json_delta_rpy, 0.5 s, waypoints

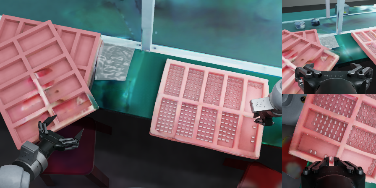R 472 -294 61, 0 1 -100, 95 33 1, 13. L 300 341 176, 78 -21 -59, -26 -96 -1, 102. Camera 102 57 1249, 30 6 -95, 21 -98 0

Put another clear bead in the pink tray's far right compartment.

{"right": {"position": {"x": 121.6, "y": 17.3, "z": -3.4}, "rotation": {"roll": 5.5, "pitch": -2.0, "yaw": -19.8}, "grip": 0.07}}
